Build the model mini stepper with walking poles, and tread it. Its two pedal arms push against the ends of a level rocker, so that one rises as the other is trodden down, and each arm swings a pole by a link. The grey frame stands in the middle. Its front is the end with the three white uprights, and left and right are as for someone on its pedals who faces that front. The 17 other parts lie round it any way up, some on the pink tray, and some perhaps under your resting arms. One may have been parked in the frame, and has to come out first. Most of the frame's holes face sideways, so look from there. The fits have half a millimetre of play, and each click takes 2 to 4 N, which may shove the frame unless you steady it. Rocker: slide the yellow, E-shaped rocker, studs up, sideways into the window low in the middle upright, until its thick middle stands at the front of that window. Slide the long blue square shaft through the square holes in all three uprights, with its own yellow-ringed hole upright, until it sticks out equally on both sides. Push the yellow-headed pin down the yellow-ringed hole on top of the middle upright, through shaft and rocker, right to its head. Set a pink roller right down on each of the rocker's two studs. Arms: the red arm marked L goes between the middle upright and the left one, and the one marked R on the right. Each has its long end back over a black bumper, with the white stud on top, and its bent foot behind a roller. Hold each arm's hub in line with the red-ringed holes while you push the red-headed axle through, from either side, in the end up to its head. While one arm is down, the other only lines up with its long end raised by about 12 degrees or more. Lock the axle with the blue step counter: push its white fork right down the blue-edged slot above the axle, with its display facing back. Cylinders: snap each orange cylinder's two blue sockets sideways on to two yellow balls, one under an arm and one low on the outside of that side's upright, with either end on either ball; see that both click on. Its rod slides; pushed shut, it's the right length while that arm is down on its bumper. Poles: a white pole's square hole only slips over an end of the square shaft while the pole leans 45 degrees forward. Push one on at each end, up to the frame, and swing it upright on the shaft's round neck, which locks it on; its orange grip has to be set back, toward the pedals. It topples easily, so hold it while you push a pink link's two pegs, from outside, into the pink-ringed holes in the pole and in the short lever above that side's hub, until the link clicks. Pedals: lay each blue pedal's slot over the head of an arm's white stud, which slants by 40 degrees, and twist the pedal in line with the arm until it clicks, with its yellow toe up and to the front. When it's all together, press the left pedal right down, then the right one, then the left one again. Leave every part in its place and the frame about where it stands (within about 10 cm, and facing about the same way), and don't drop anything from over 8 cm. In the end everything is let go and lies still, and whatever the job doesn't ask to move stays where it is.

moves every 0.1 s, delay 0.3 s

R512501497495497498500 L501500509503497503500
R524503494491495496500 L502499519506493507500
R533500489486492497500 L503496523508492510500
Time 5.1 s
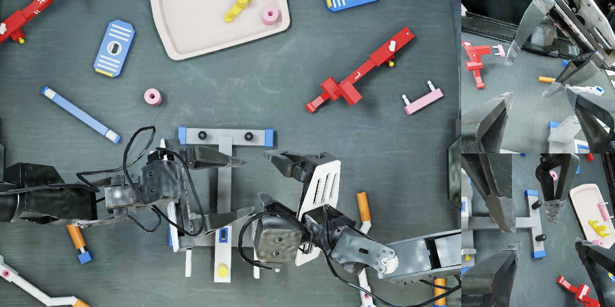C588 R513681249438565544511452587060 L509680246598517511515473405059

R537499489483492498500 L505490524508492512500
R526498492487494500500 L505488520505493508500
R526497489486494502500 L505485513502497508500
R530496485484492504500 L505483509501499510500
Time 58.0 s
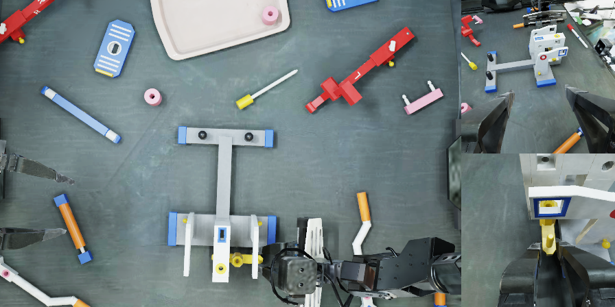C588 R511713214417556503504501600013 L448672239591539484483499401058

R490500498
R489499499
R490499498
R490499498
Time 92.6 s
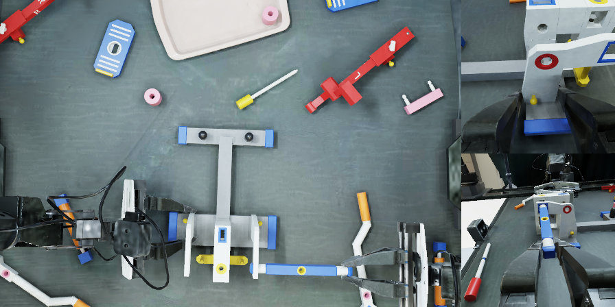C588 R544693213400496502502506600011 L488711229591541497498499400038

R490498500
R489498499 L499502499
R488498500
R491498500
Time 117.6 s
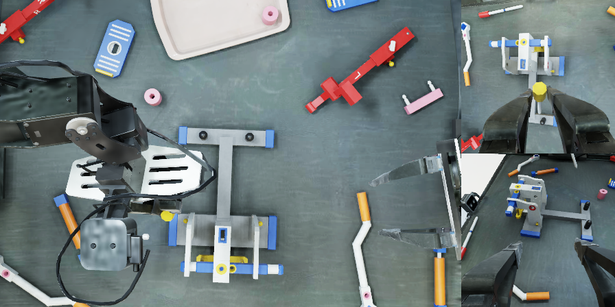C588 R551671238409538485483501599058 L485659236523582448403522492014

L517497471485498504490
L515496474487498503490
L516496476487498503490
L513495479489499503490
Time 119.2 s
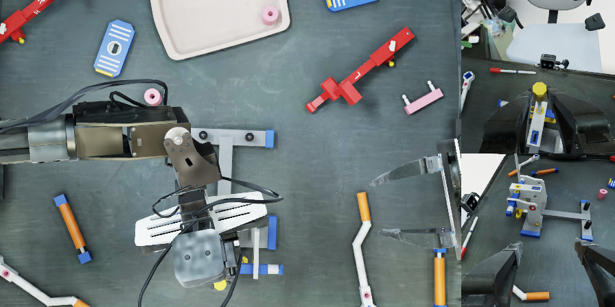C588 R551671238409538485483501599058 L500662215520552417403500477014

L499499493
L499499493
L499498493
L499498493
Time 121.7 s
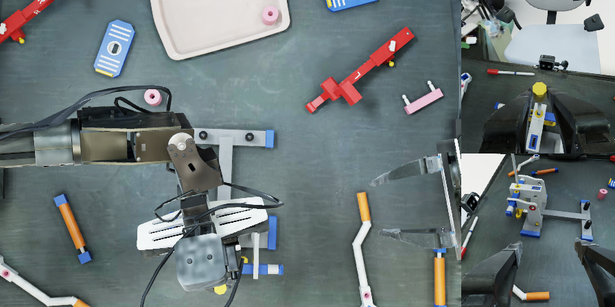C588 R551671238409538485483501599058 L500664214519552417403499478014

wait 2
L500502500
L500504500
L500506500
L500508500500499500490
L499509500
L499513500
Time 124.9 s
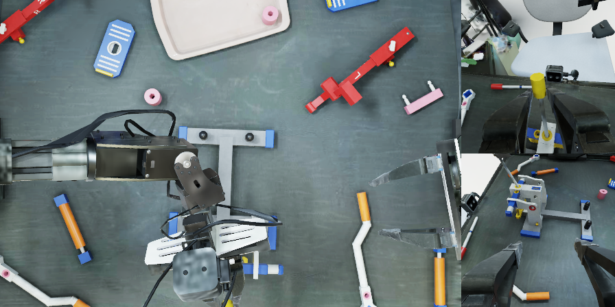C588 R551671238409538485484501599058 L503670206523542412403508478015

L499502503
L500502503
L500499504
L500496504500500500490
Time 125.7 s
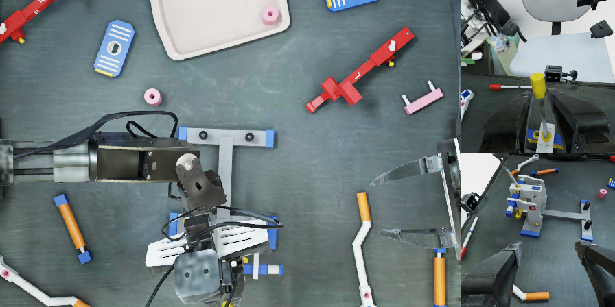C588 R551671238409538485484501599058 L502670205522543412402507479014

L499500507494500499490
L497503507494500500490
L497504507494500500490
L497503507493500500490
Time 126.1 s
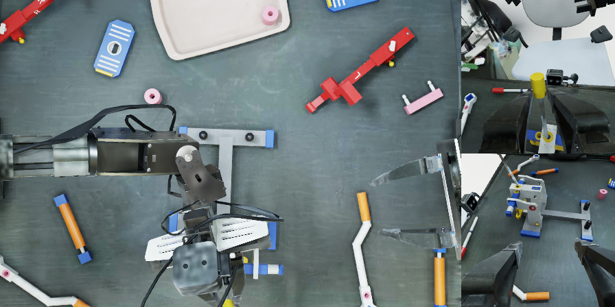C588 R551671238409538485484501599058 L503668206523538410403508479014

L497503506493500500490
L497503507494499500490
L497503507494499500490
L497503507494500501490
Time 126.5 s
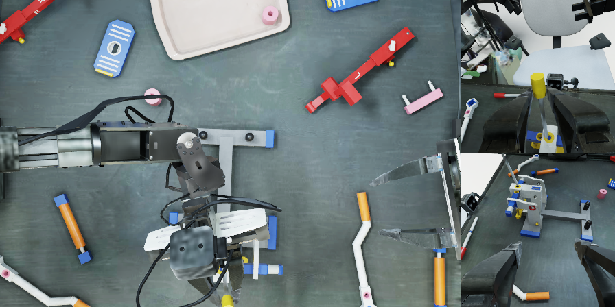C588 R551671238409538485484501599058 L502667208523531408403509479014

L497503507494500501490
L497503507493500500490
L497503507493500500490
L497503507493500500490
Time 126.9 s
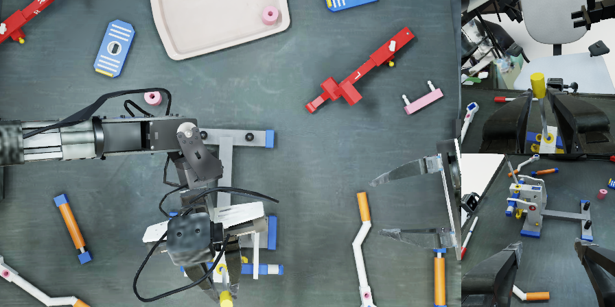C588 R551671238409538485484501599058 L502667209523525406403509479014

L497502507494500500490
L497503506494500500490
L497502507494499500490
L496502506494500500490
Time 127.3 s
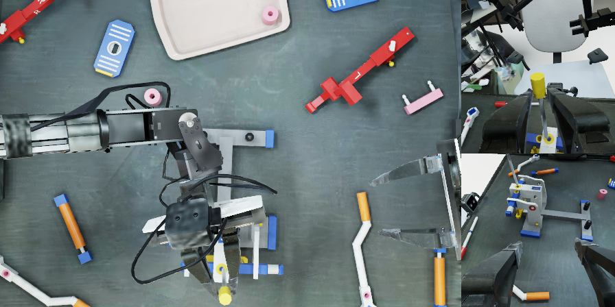C588 R551671238409538485484501599058 L501666211522517404403509479014

L497502508493499500490
L497503507493500500490
L497503505495500501490
L498503504
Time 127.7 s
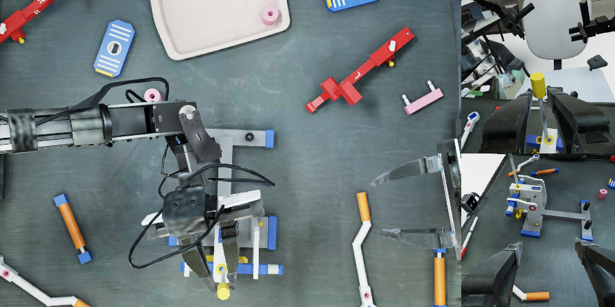C588 R551671238409538485483501599058 L501666212522511403403509479014

L498504503
L498504502
L498504503
L499504502
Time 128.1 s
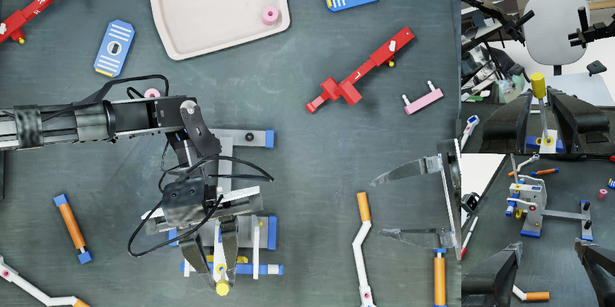C588 R551671238409538485483501599058 L501665213522506403403509479014

L499502501
hold
hold
hold
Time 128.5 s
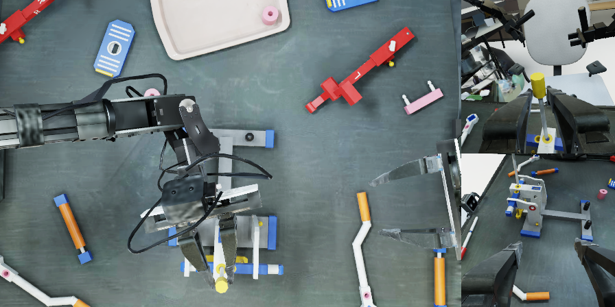C588 R551671238409538485483501599058 L500666214522506403403508478014

hold
L499499499
L500498498
L500498498
L500498499
L499498498
L500498499
L500498499
L500498499
L499498499
L500498499
L500498499
L500498499
L499498499
L500498500
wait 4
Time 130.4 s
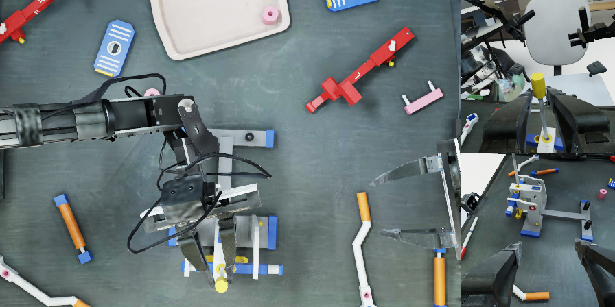C588 R551671238409538485483501599058 L500666214522506403403507478014

L500499499501500501490
hold
hold
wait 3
L500501499
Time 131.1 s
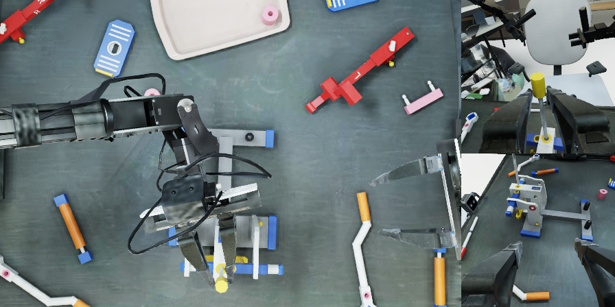C588 R551671238409538485483501599058 L500666214523507403403507478014

L500503499
L500505500
L500507500
L501509500
L501513500
L500517500
L500522500
L501524501
L500525502
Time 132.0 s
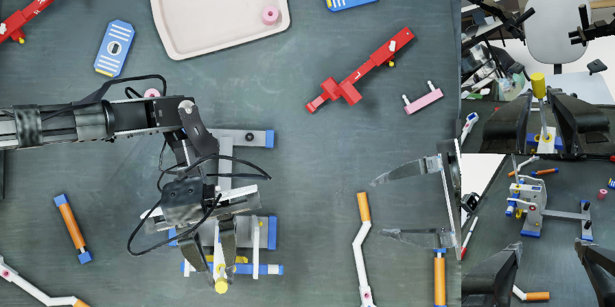C588 R551671238409538485483501599058 L500667214522507403403508478014

L500530502
L501534503501499503490
L500538502502499503490
L499543503503499504490
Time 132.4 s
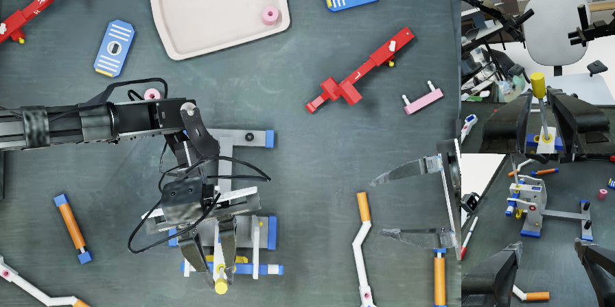C588 R551671238409538485483501599058 L500669213522504403403509478014

L498548503504499506490
L497553504504500507490
L497558505504500508490
L496562506505500509490
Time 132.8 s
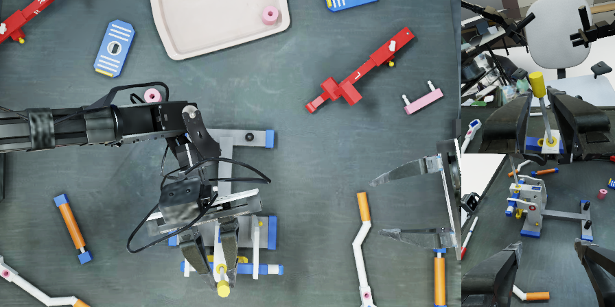C588 R551671238409538485483501599058 L501669212523501403403513478015

L495562506506500511490
L493565506507501512490
L493568506507501513490
L492570506507501513490
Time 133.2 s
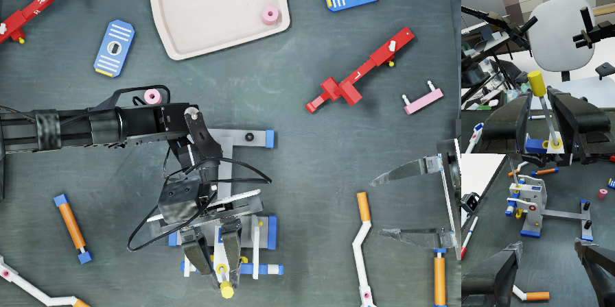C588 R551671238409538485483501599058 L502669212524497403404517476015

L492559505506501511500
L500500500500500500500
L500500500500500500500
L500500501
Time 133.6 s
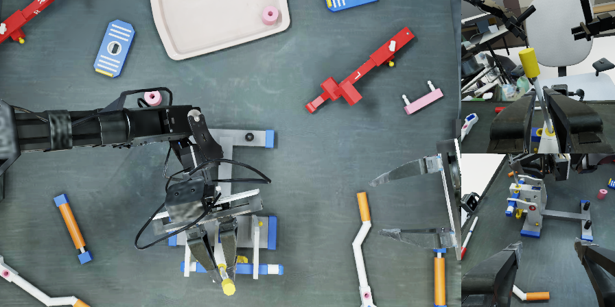C588 R551671238409538485483501599058 L502676212523500403403513477006

L500500501501500501507
hold
L501500502
L501500502
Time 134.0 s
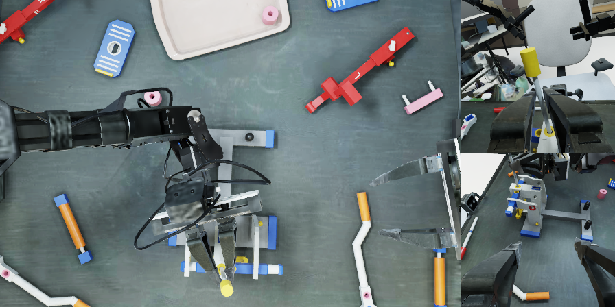C588 R551671238409538485483501599058 L502676212522500403403512478006

L501501502
L501497502
L500494502499500499500
L500494502498501498500
L500494503497501497500
L500494504497502496500
L500496505497502496500
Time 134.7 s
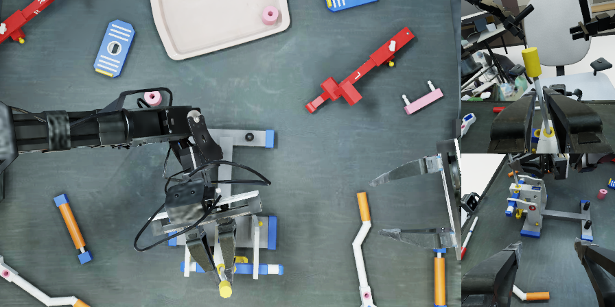C588 R551671238409538485483501599058 L501676212522501402403512478006

L500498505497502497500
L500501505496501497500
L501502504497501498500
L502503504
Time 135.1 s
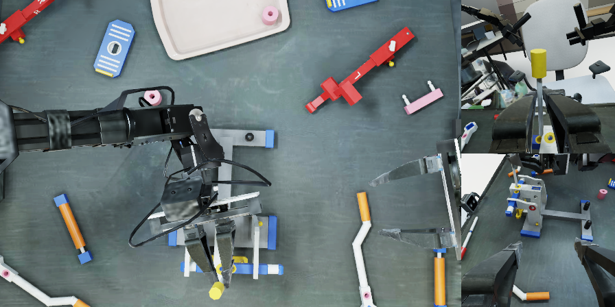C588 R551671238409538485483501599058 L501673212519497402403515481004

L502503504
L502503504
L502504504
L502503503
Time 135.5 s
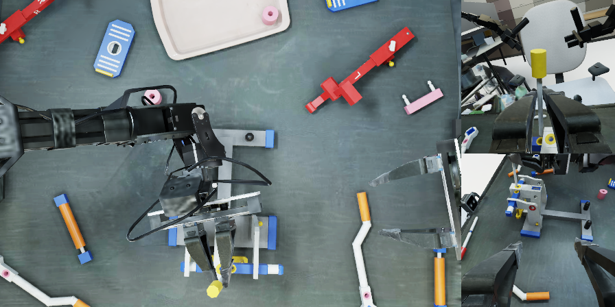C588 R551671238409538485483501599058 L500672212517495402403517482004

hold
hold
hold
L500500500500500502500
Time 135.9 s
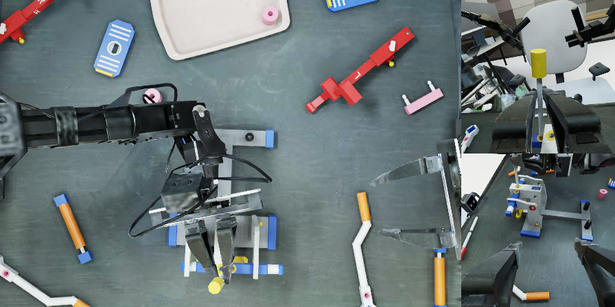C588 R551671238409538485483501599058 L501673213518494402403517482004

L499500499500500503500
L500500500500499504500
L499500499499499504500
L500499499499499504500
L498499499499499504500
L498500499500500505500
